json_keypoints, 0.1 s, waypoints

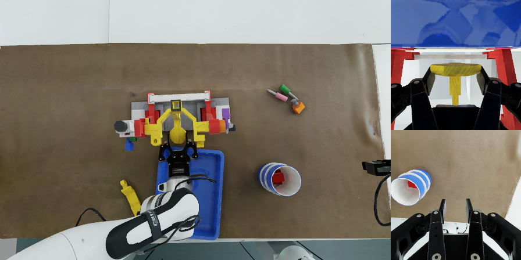R 430 -455 307, -1 0 -100, 9 -100 0, 36. L 532 70 66, 95 6 -32, -7 100 1, 64. Camera 459 2 858, 12 0 -99, -1 -100 0
{"right": {"points": [430.4, -454.9, 427.5, 427.2, -427.0, 307.6, 432.1, -482.5, 307.4]}, "left": {"points": [418.6, 62.5, 104.7, 529.3, 112.0, 66.7, 534.8, 28.4, 66.0]}}

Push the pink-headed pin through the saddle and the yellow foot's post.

{"right": {"points": [430.3, -454.9, 427.3, 427.1, -426.8, 307.3, 432.1, -482.7, 307.2]}, "left": {"points": [431.3, 56.5, 107.0, 543.4, 83.4, 67.1, 545.4, 39.8, 67.3]}}
